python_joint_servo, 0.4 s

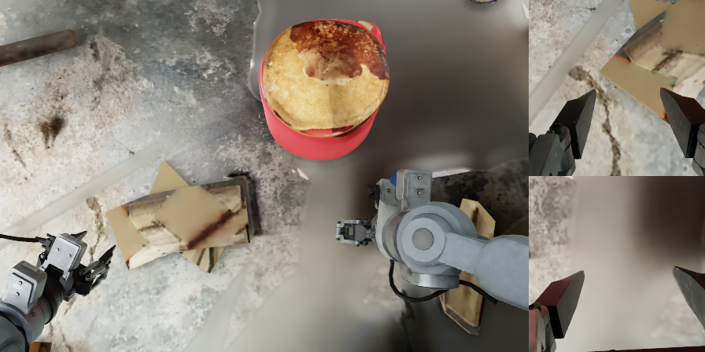R joints -23 47 -63 99 110 -15 46, 326 -92 89, 18 20 -96, 9 -98 -19, 75. L joints 99 -30 -3 -95 -44 -7 -9, 261 338 88, 63 -21 -75, -34 -94 -2, 53. Camera 111 44 1199, 25 3 -97, 11 -99 0
right.servo_j([-0.403, 0.819, -1.093, 1.726, 1.925, -0.266, 0.795])
right.gripper.move(0.075)
left.servo_j([1.735, -0.520, -0.053, -1.665, -0.770, -0.115, -0.149])
left.gripper.move(0.053)

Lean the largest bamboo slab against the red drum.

right.servo_j([-0.481, 0.628, -1.041, 1.818, 1.903, -0.218, 0.829])
right.gripper.move(0.085)
left.servo_j([1.714, -0.524, 0.040, -1.530, -0.326, -0.312, -0.231])
left.gripper.move(0.047)
